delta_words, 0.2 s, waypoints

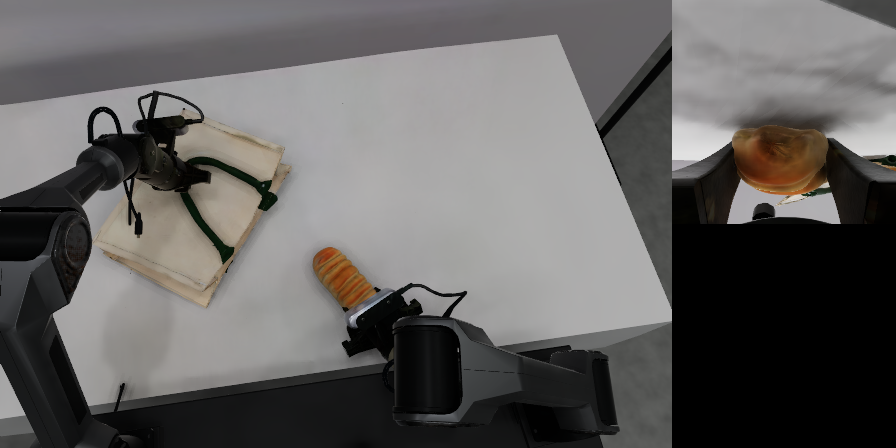R 49 857 221, -40 59 70, -86 1 -51, 57. L -288 823 447, 4 95 31, -99 1 10, 14. Camera 880, 0 92 40, 100 0 0

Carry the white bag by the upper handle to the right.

R left 7 up 20 away 8 ccw 6 close 11 L right 3 up 35 near 5 ccw 1 close 14
